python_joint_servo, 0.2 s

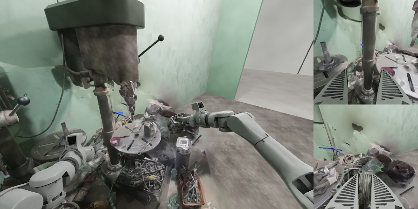R joints -17 -38 -24 -95 49 -46 1, 767 -148 106, 80 39 -45, 43 -90 -2, 35. L joints 75 24 -15 -141 -42 46 27, 552 362 82, 92 16 -36, 17 -99 0, 94. Base. Camera 29 25 545, 91 -1 -42, 0 -100 1
right.servo_j([-0.302, -0.669, -0.424, -1.666, 0.847, -0.811, 0.021])
right.gripper.move(0.035)
left.servo_j([1.309, 0.425, -0.262, -2.462, -0.739, 0.801, 0.476])
left.gripper.move(0.094)
base.move(0.000, 0.000, 0.000)

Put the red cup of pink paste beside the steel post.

right.gripper.move(0.000)
left.servo_j([1.291, 0.433, -0.243, -2.451, -0.739, 0.807, 0.472])
left.gripper.move(0.095)
